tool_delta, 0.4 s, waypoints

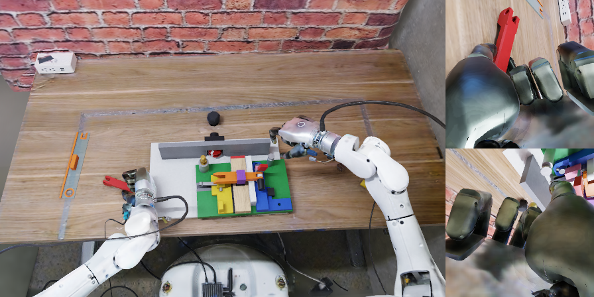R 169 959 532, -49 87 -2, 44 22 -87, 32, tips 41 -139 240, 42 -181 240, 32 -140 150, 53 -143 142, 67 -149 120. L -314 1112 469, -75 61 26, 32 -1 95, 21, tips -5 151 236, -6 184 235, 4 149 142, 22 154 132, 41 162 118. Camera 1123, 0 88 48, 100 0 0

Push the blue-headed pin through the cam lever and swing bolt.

R550497503490539468502t500499500i500501500 L500500500500500500479r500500500l500500500
